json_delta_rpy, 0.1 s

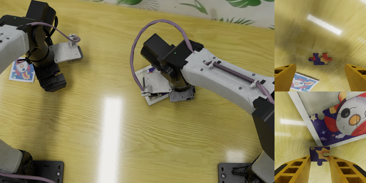R 236 -112 37, 7 -14 -99, 99 10 6, 29. L 288 255 34, -1 0 -100, -91 -41 1, 84. Camera -6 -9 857, 27 2 -96, 1 -100 -2

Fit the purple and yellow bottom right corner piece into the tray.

{"right": {"position": {"x": -2.6, "y": 8.4, "z": -1.5}, "rotation": {"roll": -1.1, "pitch": 0.0, "yaw": 2.4}, "grip": 0.24}}
